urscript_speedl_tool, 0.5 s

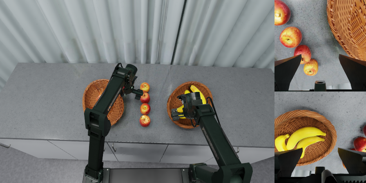R 236 822 388, -5 91 41, -99 0 -12, 83. L -63 828 510, 6 99 14, -93 0 36, 82. Camera 976, -2 84 55, 100 2 0

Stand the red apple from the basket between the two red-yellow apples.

speedl(in_tool([0.000, 0.000, 0.000, 0.00, 0.00, 0.00]), a=5) # right
rq_move(0) # right
speedl(in_tool([0.000, -0.001, 0.000, 0.00, 0.00, 0.00]), a=5) # left
rq_move(0) # left
